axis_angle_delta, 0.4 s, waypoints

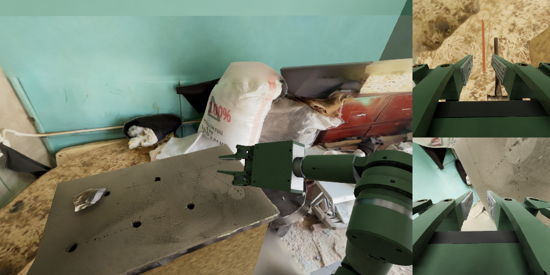R 511 -52 586, 64 55 -54, -70 14 -70, 28. L 342 608 137, 51 19 -84, 35 -94 0, 38. Base. Camera 106 -2 942, 83 0 -55, 0 -100 0

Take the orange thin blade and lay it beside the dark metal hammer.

done
